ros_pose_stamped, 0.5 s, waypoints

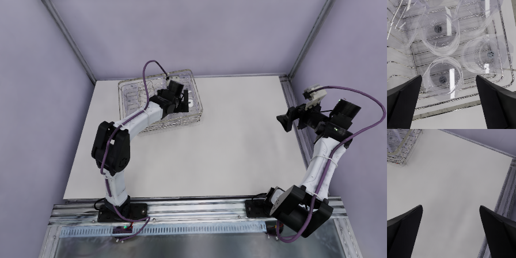R 298 -365 279, 85 41 -34, 44 -90 1, 90. L 455 85 133, 72 -3 -69, -4 -100 0, 84. Camera -156 -6 947, 51 1 -86, -3 -100 -2
right_pose: {position: {x: 0.2980, y: -0.3650, z: 0.2794}, orientation: {x: -0.797, y: -0.186, z: -0.560, w: 0.128}}
right_gripper: {position: 0.0898}
left_pose: {position: {x: 0.4551, y: 0.0853, z: 0.1329}, orientation: {x: 0.919, y: -0.017, z: 0.394, w: 0.008}}
left_gripper: {position: 0.0837}

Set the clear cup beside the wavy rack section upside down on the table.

left_pose: {position: {x: 0.4533, y: 0.0929, z: 0.1089}, orientation: {x: 0.924, y: -0.013, z: 0.381, w: 0.006}}
left_gripper: {position: 0.0841}
